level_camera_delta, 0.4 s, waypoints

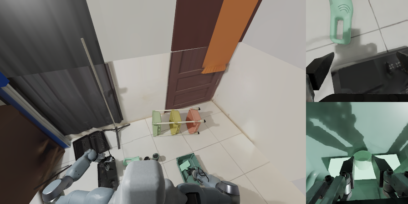R 398 1530 428, -22 86 46, -89 2 -46, 28. L -383 1348 425, 51 86 3, 6 0 -100, 97. Camera 1550, 1 72 70, 100 -1 0

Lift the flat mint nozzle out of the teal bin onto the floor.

R499475500500500500472 L499500500500499500501
